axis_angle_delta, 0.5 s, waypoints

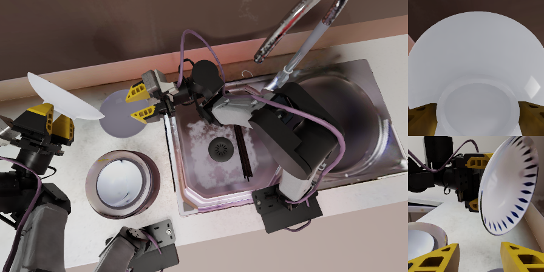R 320 111 230, -8 99 10, 99 7 10, 34. L 342 270 258, 82 -57 2, -10 -11 99, 66. Camera 98 3 699, 22 -7 -97, -29 -96 0

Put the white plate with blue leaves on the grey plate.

right position: 0.0 3.7 1.1; rotation: 0.23 -0.92 0.30 0.3; gripper: 3.5
left position: 0.1 0.0 -0.1; rotation: -0.53 0.77 0.35 0.6; gripper: 2.4
